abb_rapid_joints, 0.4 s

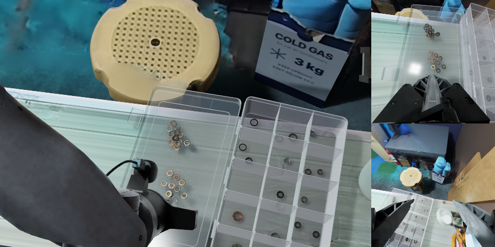R joints -36 -27 46 -122 144 49 -81, 453 -198 290, 54 7 -84, 15 -99 1, 82. L joints 167 72 -116 -124 -157 -34 29, 309 73 29, 41 -14 -90, -1 -99 15, 6. Camera 95 3 826, 41 6 -91, 15 -99 0
T_ROB_R: MoveAbsJ [-35.7,-27.4,45.8,-122.0,144.3,49.1,-81.2], vmax, fine, tool0;
T_ROB_R: g_MoveTo 82.1;
T_ROB_L: MoveAbsJ [166.8,71.6,-116.4,-124.3,-157.1,-34.5,29.4], vmax, fine, tool0;
T_ROB_L: g_MoveTo 5.9;

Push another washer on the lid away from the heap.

T_ROB_L: MoveAbsJ [166.5,71.5,-117.6,-120.5,-158.2,-30.5,28.6], vmax, fine, tool0;
T_ROB_L: g_MoveTo 5.4;
